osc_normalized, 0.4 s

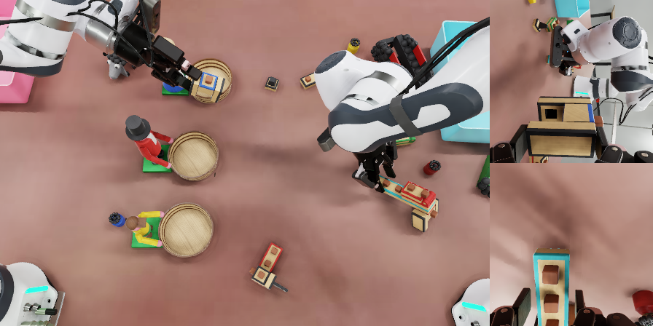R 290 -311 43, -42 -51 -75, 77 -63 -1, 45. L 427 132 243, -40 -86 -31, -18 -26 95, 63. Camera -4 -1 896, 36 3 -93, 3 -100 -2

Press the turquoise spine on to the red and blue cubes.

[-0.001, -0.007, 0.010, -0.002, -0.005, -0.001, 0.92, 0.000, 0.000, 0.000, 0.000, 0.000, 0.000, 0.48]
